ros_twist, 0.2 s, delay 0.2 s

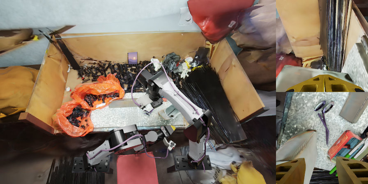R 297 -66 212, 11 -2 -99, 89 45 9, 33. L 186 -196 66, 44 -90 -5, -2 5 -100, 0. Camera -88 29 972, 51 -1 -86, -2 -100 0

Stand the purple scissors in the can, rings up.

right_twist: {linear: {x: 0.006, y: 0.042, z: -0.113}, angular: {x: -0.10, y: -0.01, z: 0.26}}
right_gripper: {position: 0.065}
left_twist: {linear: {x: 0.000, y: 0.000, z: 0.000}, angular: {x: 0.00, y: 0.00, z: 0.00}}
left_gripper: {position: 0.000}
